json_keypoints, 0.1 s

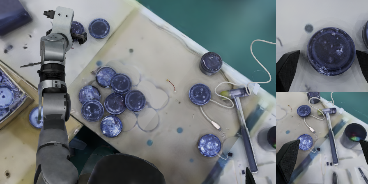R 165 -281 189, 76 31 -57, 36 -93 -3, 82. L 404 307 17, 58 6 -81, 10 -99 0, 77. Camera 91 1 973, 20 6 -98, 30 -95 0
{"right": {"points": [74.3, -318.4, 257.7, 147.1, -233.6, 190.5, 183.7, -329.0, 187.4]}, "left": {"points": [334.9, 300.6, 114.6, 409.1, 259.2, 17.0, 399.3, 355.4, 16.6]}}

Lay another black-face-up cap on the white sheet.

{"right": {"points": [74.3, -318.4, 257.7, 147.1, -233.6, 190.5, 183.7, -329.0, 187.5]}, "left": {"points": [329.5, 283.9, 155.9, 407.1, 240.9, 61.5, 400.6, 338.3, 62.3]}}
